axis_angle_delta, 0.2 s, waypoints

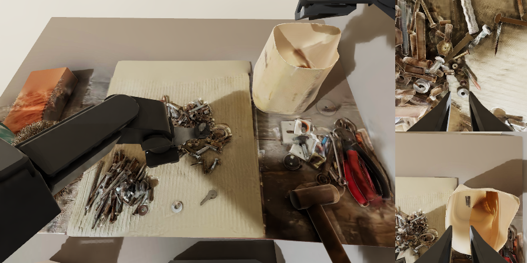R 698 -86 265, 44 1 -90, 2 -100 0, 22. L 522 180 17, 2 -2 -100, -98 -22 -1, 23. Camera 355 109 507, 42 -2 -91, 0 -100 1

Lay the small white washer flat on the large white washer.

right position: 0.0 0.0 0.0; rotation: 0.34 0.76 -0.56 0.1; gripper: 2.3
left position: -0.5 0.0 -0.8; rotation: 0.60 0.71 -0.36 1.0; gripper: 2.3
